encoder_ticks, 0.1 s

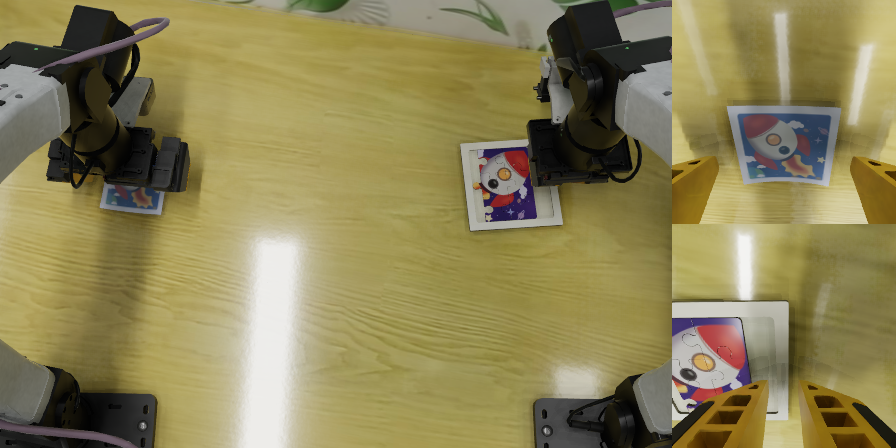R joints 12 101 63 -53 0 8, 291 -248 30, -1 0 -100, 7 -100 0, 19. L joints -10 100 61 -52 1 -5, 286 257 28, -1 0 -100, -9 -100 0, 94. Camera -6 -9 857, 27 2 -96, 1 -100 -2
2184,3195,2764,1447,2052,2135,19,1932,3184,2742,1456,2054,1988,94

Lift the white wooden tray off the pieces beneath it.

2184,3201,2751,1464,2050,2136,18,1929,3190,2732,1470,2054,1985,94
